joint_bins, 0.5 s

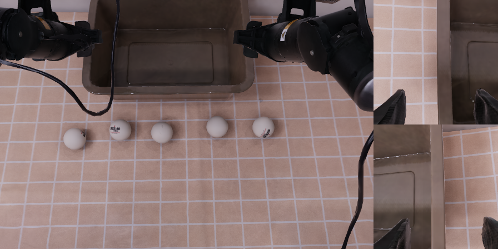R joints 20 112 -89 -2 36 21, 489 -129 143, 53 18 -83, 4 -98 -19, 52. L joints -10 110 -83 -7 35 -11, 485 195 137, 52 -13 -85, 2 -99 17, 52. Camera 91 -8 709, 40 1 -92, 3 -100 0

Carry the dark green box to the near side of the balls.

129 143 108 128 135 129 131 127 141 112 127 137 127 131
